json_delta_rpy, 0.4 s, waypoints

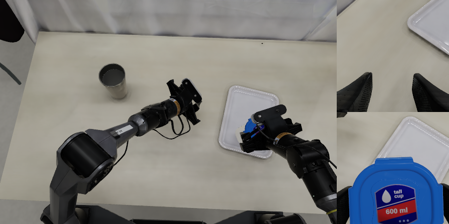R 261 -239 202, 49 12 -86, 35 -94 7, 91. L 406 -61 100, 56 -54 -63, -80 -56 -22, 46. Camera 52 18 912, 34 1 -94, 3 -100 0

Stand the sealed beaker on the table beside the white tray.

{"right": {"position": {"x": -24.7, "y": -82.9, "z": 2.8}, "rotation": {"roll": -0.4, "pitch": 5.0, "yaw": -15.4}, "grip": 0.70}, "left": {"position": {"x": 20.0, "y": -43.9, "z": -16.5}, "rotation": {"roll": 1.9, "pitch": 13.0, "yaw": 20.5}, "grip": 0.45}}
